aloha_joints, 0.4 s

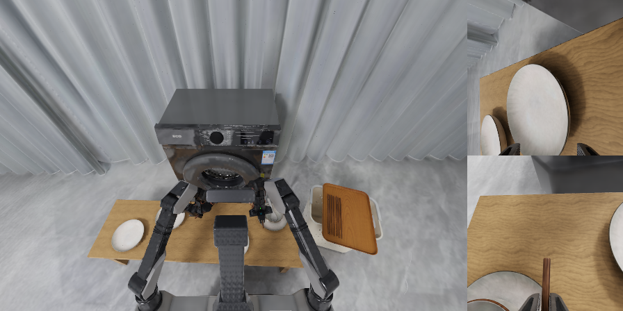R joints 33 132 -105 67 -9 -150, 294 -156 411, -35 -18 -92, -9 98 -16, 3. L joints -30 130 -84 44 52 -28, 345 270 404, 12 69 -71, -12 -70 -71, 39. Camera -90 -29 1393, 66 2 -75, 0 -100 -3
[-0.526, 2.267, -1.474, 0.770, 0.908, -0.494, 0.44, 0.576, 2.309, -1.839, 1.164, -0.163, -2.611, 0.04]

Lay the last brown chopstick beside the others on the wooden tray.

[-0.527, 2.261, -1.474, 0.770, 0.908, -0.494, 0.45, 0.587, 2.295, -1.839, 1.153, -0.162, -2.616, 0.00]
